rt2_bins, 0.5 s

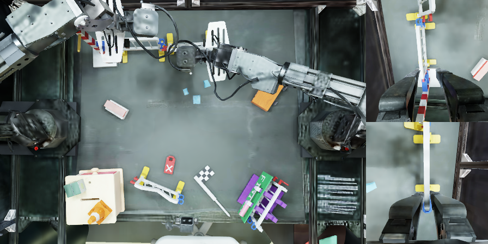R 244 -60 131, 42 26 -87, 89 6 45, 8. L 237 151 242, 16 -18 -97, -99 -1 -16, 21. Camera 8 -8 853, 2 3 -100, 0 -100 -3

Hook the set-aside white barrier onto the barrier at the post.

0 145 128 134 125 176 127 255 128 128 128 128 128 128 166
